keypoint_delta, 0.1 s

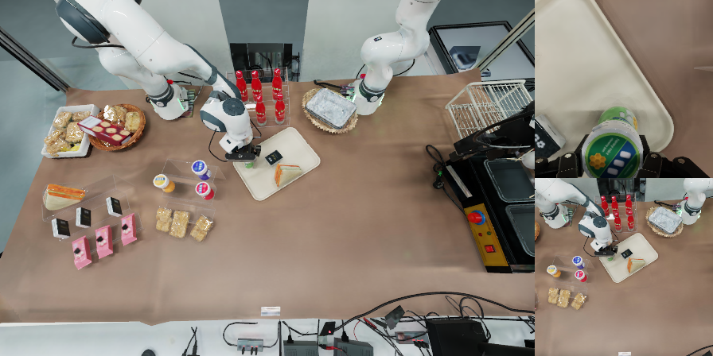R -132 878 465, -1 100 0, -100 -1 3, 54. Camera 948, -4 92 38, 100 4 0

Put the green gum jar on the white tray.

R502507499461499501540500499
